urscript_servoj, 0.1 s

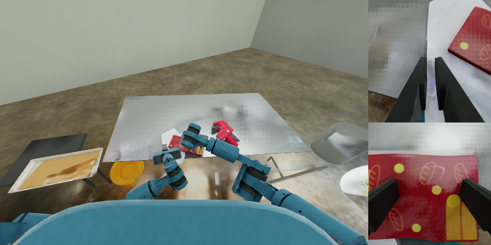R joints 145 -106 23 62 22 -95 -99, 550 -86 31, 37 -10 -92, -28 -96 0, 72. L joints -95 -111 155 -87 49 98 -72, 494 106 29, 67 21 -71, 30 -95 0, 9. Torso joints 362. Base. Head 0 45. Camera 62 -4 709, 71 -1 -70, 0 -100 1
servoj([2.5276, -1.8513, 0.3996, 1.0846, 0.3817, -1.6641, -1.7333]) # right
rq_move(0) # right
servoj([-1.6607, -1.9352, 2.7132, -1.5257, 0.8569, 1.7163, -1.2630]) # left
rq_move(225) # left
set_torso([0.362])
set_base([0.000, 0.000, 0.0000])
set_head([0.0000, 0.7861])

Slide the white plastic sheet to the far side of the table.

servoj([-1.6685, -1.8959, 2.6877, -1.5743, 0.8329, 1.7093, -1.2340]) # left
rq_move(255) # left
set_base([0.000, 0.000, -0.0007])
set_head([-0.0001, 0.7837])
